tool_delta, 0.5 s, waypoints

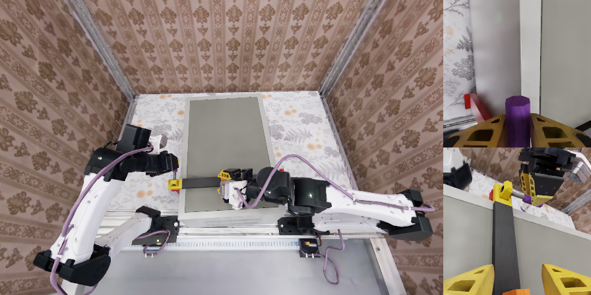R -17 558 195, -88 37 30, 5 -56 83, 36. L -185 605 278, 47 83 30, 86 -50 5, 16. Camera 845, -3 87 50, 100 3 0

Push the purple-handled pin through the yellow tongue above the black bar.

R500500500500500500501 L502499502500497501484
